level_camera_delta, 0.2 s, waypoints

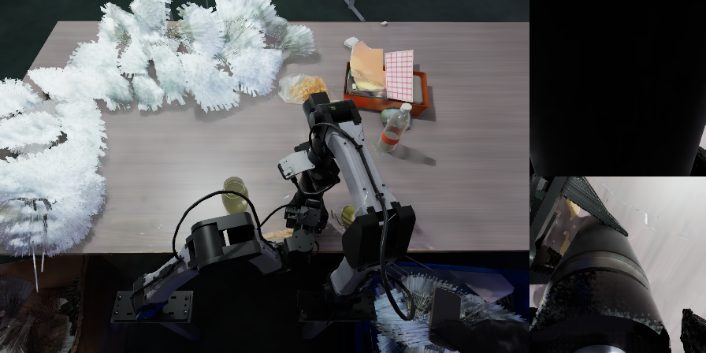R 132 699 455, -4 100 8, -38 -9 92, 83. L 136 815 448, 21 1 98, 98 1 -21, 74. Camera 912, 1 84 54, 100 -1 0

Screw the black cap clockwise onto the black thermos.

R502489498504486497501 L499499500500500500459
